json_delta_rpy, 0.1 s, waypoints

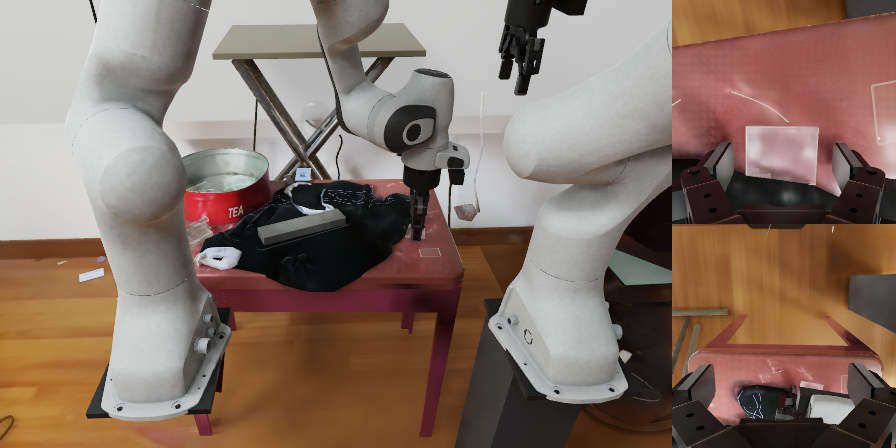R 336 -314 309, 3 0 -100, -100 1 -3, 85. L 285 -144 17, -1 0 -100, -98 18 1, 64. Camera -551 63 584, 83 -3 -55, -4 -100 0

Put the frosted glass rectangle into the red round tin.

{"left": {"position": {"x": 0.8, "y": -0.8, "z": -7.3}, "rotation": {"roll": -0.1, "pitch": -0.1, "yaw": 0.3}}}
